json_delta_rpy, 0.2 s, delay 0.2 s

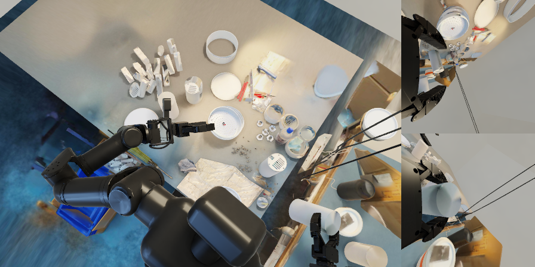R 332 -329 259, 90 41 -18, 26 -80 -54, 90. L 362 223 288, 74 -64 -21, -13 -44 89, 105. Camera 60 57 1280, 23 18 -96, 60 -80 0

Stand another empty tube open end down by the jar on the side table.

{"right": {"position": {"x": -3.3, "y": -15.3, "z": -11.7}, "rotation": {"roll": -4.4, "pitch": -0.3, "yaw": 0.7}, "grip": 0.66}, "left": {"position": {"x": -2.3, "y": 29.0, "z": -1.0}, "rotation": {"roll": 6.2, "pitch": -2.3, "yaw": 0.7}}}
